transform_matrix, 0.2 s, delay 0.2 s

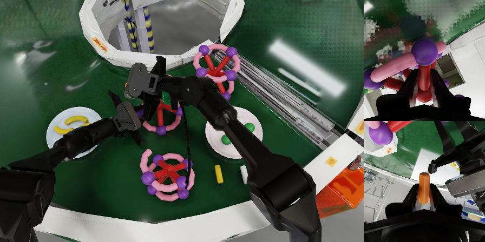R 476 85 193, 44 69 -58, -89 30 -33, 17. L 487 61 47, 58 -73 -35, 79 42 44, 17. Camera 52 -24 838, 44 -2 -90, -6 -100 -1
right matrix: 0.055 -0.894 0.444 0.476 -0.662 0.300 0.687 0.085 -0.748 -0.332 -0.575 0.193; gripper: 0.017
left matrix: 0.172 0.793 0.585 0.487 0.534 0.424 -0.732 0.061 -0.828 0.438 -0.350 0.047; gripper: 0.017

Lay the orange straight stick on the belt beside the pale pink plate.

right matrix: 0.016 -0.902 0.431 0.485 -0.698 0.298 0.651 0.073 -0.716 -0.311 -0.625 0.156; gripper: 0.000
left gripper: 0.000
